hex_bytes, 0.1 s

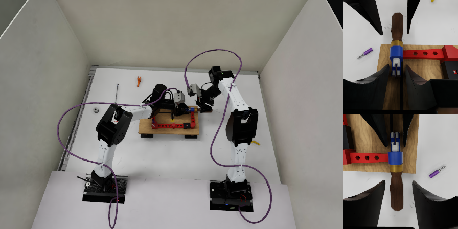R 158 873 509, -56 82 -8, 0 9 100, 50. L 85 891 503, 97 23 0, 0 1 -100, 30. Camera 984, 0 88 47, 100 0 0

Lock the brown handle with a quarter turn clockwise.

8148027D08008008006878498077B27FE80680BA54
